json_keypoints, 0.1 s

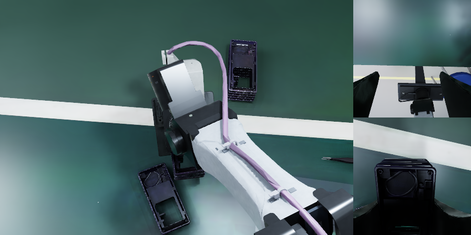R 388 -24 54, 48 10 -87, 20 -98 0, 55. L 273 280 310, 43 1 -90, 1 -100 -1, 87. Camera 69 -33 809, 44 3 -90, 7 -100 0
{"right": {"points": [330.9, -35.6, 158.8, 380.9, 12.7, 54.0, 396.0, -61.0, 54.3]}, "left": {"points": [221.7, 278.5, 418.7, 273.7, 226.4, 309.9, 272.8, 333.4, 310.8]}}

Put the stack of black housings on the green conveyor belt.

{"right": {"points": [330.8, -37.0, 157.5, 380.6, 8.4, 52.2, 394.9, -60.1, 52.6]}, "left": {"points": [221.6, 278.5, 418.9, 273.6, 226.3, 310.1, 272.8, 333.3, 311.0]}}
